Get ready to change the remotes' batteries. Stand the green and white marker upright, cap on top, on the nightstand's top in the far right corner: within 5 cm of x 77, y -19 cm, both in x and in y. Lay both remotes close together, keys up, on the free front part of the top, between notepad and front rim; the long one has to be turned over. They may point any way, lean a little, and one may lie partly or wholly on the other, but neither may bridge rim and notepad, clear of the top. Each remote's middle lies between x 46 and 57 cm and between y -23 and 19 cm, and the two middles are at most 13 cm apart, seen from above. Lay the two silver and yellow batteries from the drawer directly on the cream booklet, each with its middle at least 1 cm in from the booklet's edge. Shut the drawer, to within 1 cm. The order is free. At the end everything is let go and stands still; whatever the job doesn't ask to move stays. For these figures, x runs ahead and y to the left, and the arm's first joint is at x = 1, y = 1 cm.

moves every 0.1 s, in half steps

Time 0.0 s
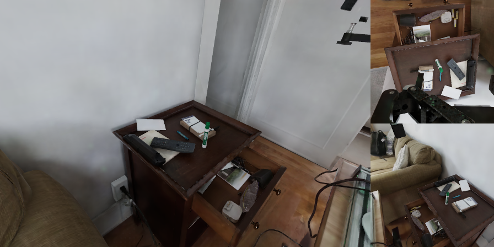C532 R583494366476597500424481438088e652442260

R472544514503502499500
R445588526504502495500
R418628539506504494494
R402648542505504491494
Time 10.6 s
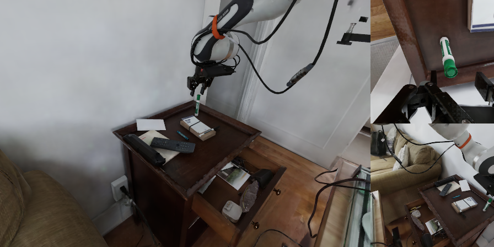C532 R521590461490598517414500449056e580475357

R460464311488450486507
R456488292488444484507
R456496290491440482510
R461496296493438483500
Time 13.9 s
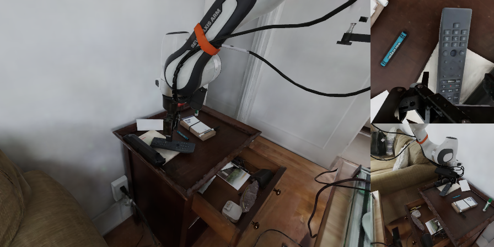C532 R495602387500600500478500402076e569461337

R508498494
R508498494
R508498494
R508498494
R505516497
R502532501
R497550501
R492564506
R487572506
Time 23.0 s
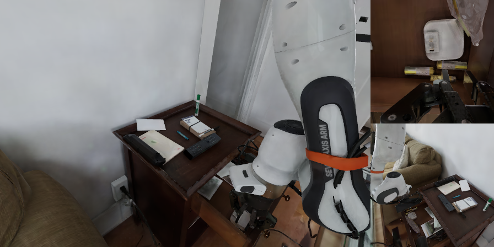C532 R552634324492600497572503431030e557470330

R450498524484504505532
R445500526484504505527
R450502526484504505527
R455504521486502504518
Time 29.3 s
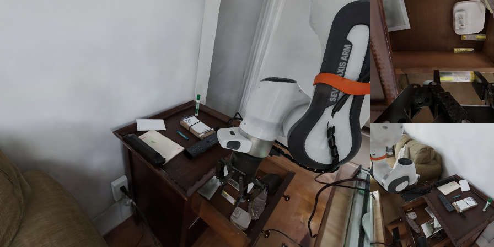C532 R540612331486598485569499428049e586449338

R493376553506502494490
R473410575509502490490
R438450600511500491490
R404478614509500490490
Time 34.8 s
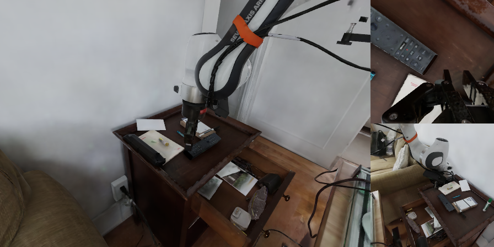C532 R513601368497599490476490403020e583450338

R651498389490562497489
R656504389493558496495
R654508388493554496490
R652508387493552496494
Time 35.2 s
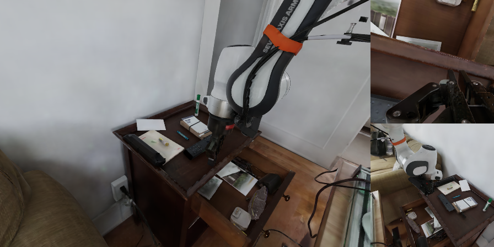C532 R532605354495599487450487414010e588445333

R640512392492548498488
R630516397492546499492
R604532412493536502494
R579546425492530506500
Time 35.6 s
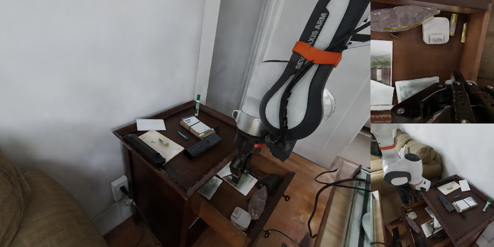C532 R548609341491599486435484426000e591444335

R548568436491520510500
R521586442489514513500
R507594447489510513500
R499598451489504513500
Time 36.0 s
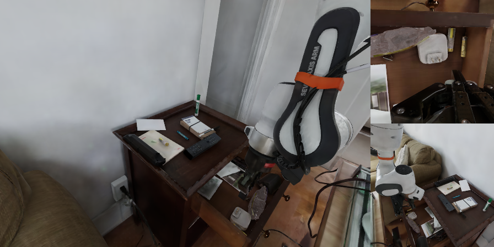C532 R552619334485598485431479431000e589455347

R498588461491502510500
R495576471492500506500
R495566477494500504500
R494558479
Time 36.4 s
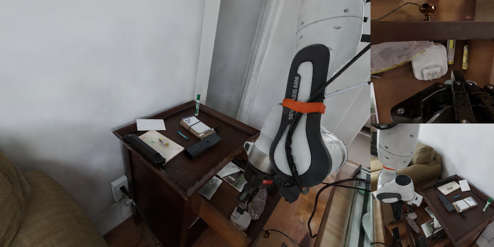C532 R552630330482597483430475433000e586469357

R495540484
R497524484
R497510489
R498502493
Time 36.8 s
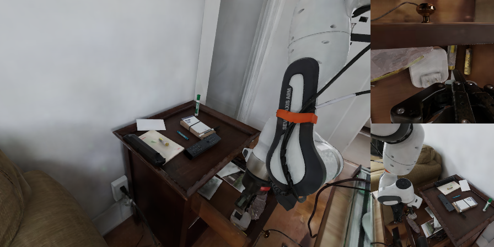C532 R551634329481597483430474433000e585475359

R502498494
R502498494
R502498492
R502498492
R502498492
R502498492
R504498493
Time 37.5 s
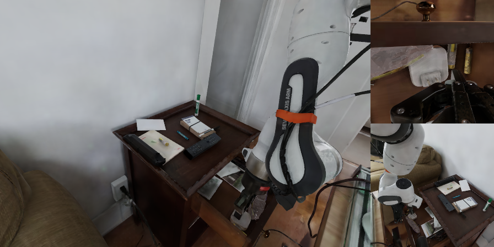C532 R551634329481597483431474433000e585475359

R504498493
R504498493
R504498493
R504498493
R504498493
R504498495
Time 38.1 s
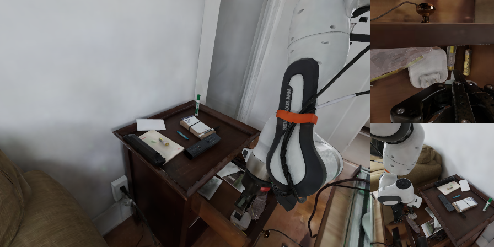C532 R551634329481597482431474432000e585475359

R503498497
hold
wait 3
R505506491501500498500
R510514482501500496500
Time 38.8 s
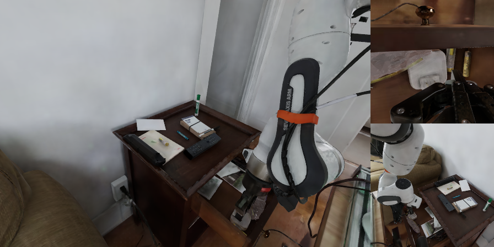C532 R552634328482597482431474432000e584475359

R512520475504500495500
R514528471506500496500
R509530478506504496500
R507532485506506496500
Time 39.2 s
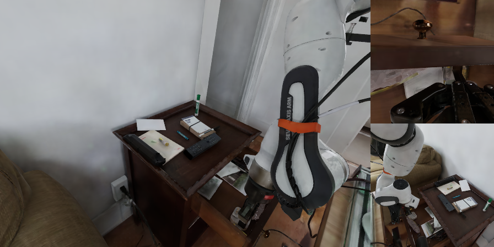C532 R554637323484597481433475430000e580478359

R502530492505508497500
R497530501505508497500
R496526505504508499500
R495520509504508499500
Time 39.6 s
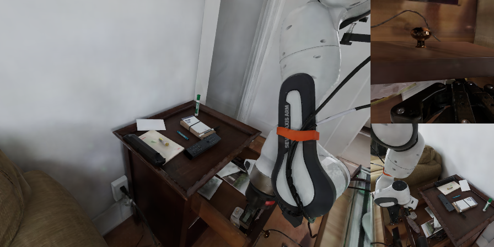C532 R554639322484597482433476430000e578481359

R495516509504508499500
R495512509504508499500
R495510509504506499500
R497510510504506499500
R497510510504506499500
R497510510504506499500
R495510509504506499500
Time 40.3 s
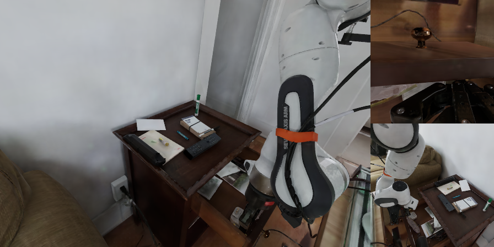C532 R554640322484597482433476430000e578482359

R495510509504506499500
R496508507504506499500
R498508506504506499500
R498506506503506499500
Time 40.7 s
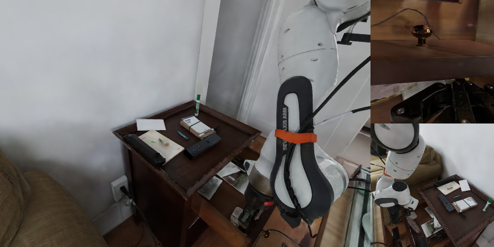C532 R554640322484597483432476430000e578483359

R499506504503506499500
R499506504503506499500
R499506504503506499500
R498506506503506499500
R498506506503506499500
R498506506503506499500
R498506506503506499500
R499506504503506499500
R497504503
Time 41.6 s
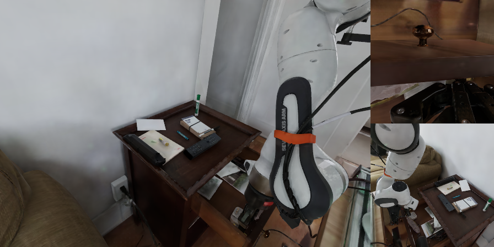C532 R554641323484597483431477431000e578483359

R497504501
hold
hold
hold
R499502502500502500514
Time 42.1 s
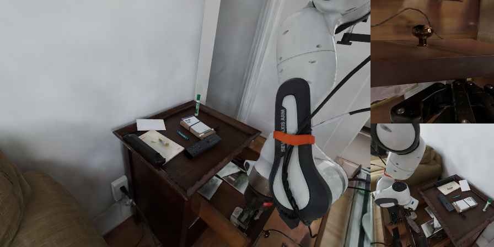C532 R554641323484597484431477432001e577483359

R499502502500500500514
R499504502500500500521
R501504504500500500512
R501506503500500500509
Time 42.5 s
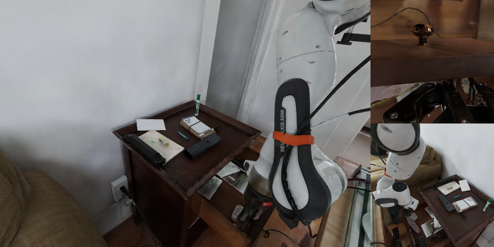C532 R554641323484597484431477432022e577484359

R501506503
R499510502
R497514501
R498518499
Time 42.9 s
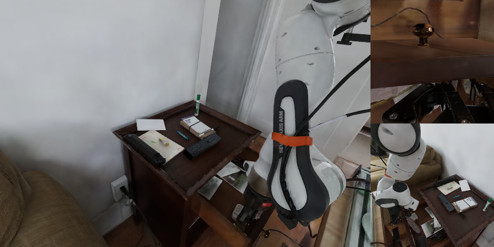C532 R554642323484597484430477432023e577485359

R496520499
R498516499
R498510499
R498506499
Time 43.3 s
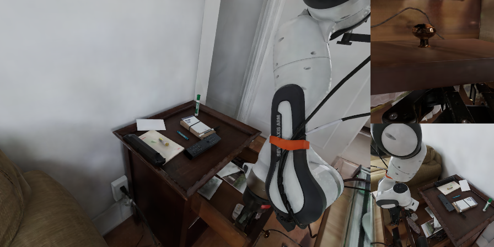C532 R554644323484597484430478432023e576487360

R498504499
R498504499
R498504499
R498504499
R498504499
R498504499500498500477
R498502499500498500477
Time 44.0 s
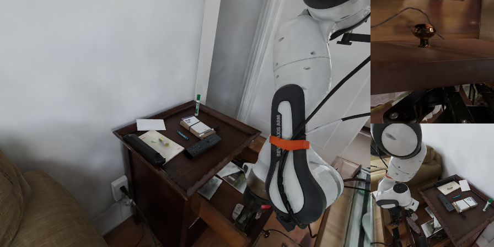C532 R553644323484597484430478432017e576487360

R498502499500498500479
R498502499500498500486
R498502499500498500486
R498502499500498500486
R496492505
R494482511
R494464517
R495446523
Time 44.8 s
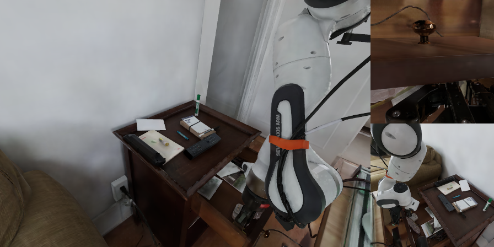C532 R553644324484598485430478432014e576485359

R497422528
R502400526
R505382523
R512372523
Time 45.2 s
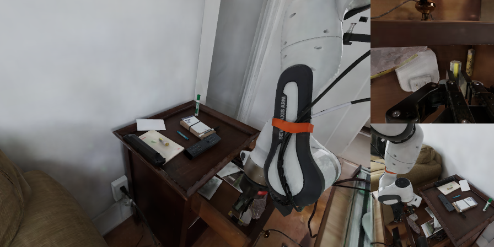C532 R550635329483598486431478431014e579474355

R515356519500500494490
R516342516504500489490
R515332513507500485490
R513326513510498482490
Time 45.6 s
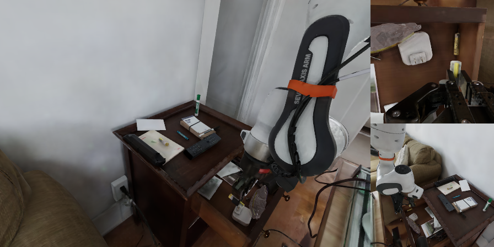C532 R547617332485598487430480432014e586454343

R500344527512498483490
R488366544514498482490
R459408569511500485490
R427442583509500486490
